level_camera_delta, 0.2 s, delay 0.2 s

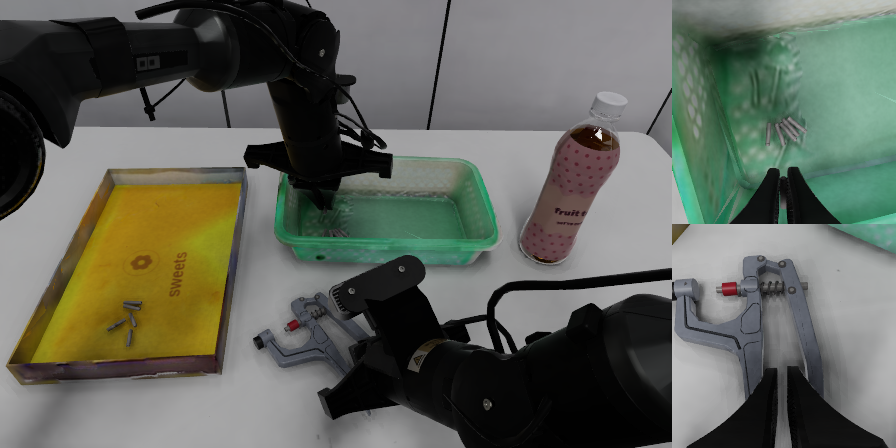R 32 409 246, -35 73 59, 86 1 51, 4. L -8 358 429, 13 96 24, 97 -8 -21, 3. Camera 445, 1 68 73, 100 -1 0

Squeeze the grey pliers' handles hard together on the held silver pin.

R500521502501501500499 L509538526505511498497
